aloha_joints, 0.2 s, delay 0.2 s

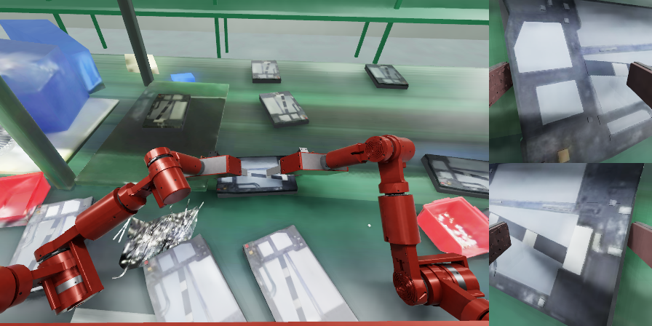R joints 140 -94 -93 -77 24 92 2, 595 -125 41, 48 46 -74, 30 -88 -36, 94. L joints -124 -98 148 -93 -7 79 -59, 593 42 37, 54 -39 -74, -19 -92 35, 94. Torso joints 528. Base. Head 0 45. Camera 108 0 569, 71 -1 -71, 0 -100 0
[-2.165, -1.706, 2.574, -1.630, -0.118, 1.383, -1.036, 1.00, 2.438, -1.644, -1.626, -1.352, 0.427, 1.609, 0.041, 1.00, 0.528, 0.000, 0.000, 0.000, 0.000, 0.784]

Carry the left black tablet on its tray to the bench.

[-2.213, -1.739, 2.577, -1.677, -0.134, 1.484, -1.062, 1.00, 2.487, -1.644, -1.608, -1.423, 0.431, 1.722, 0.077, 1.00, 0.528, 0.000, 0.000, 0.000, 0.000, 0.781]
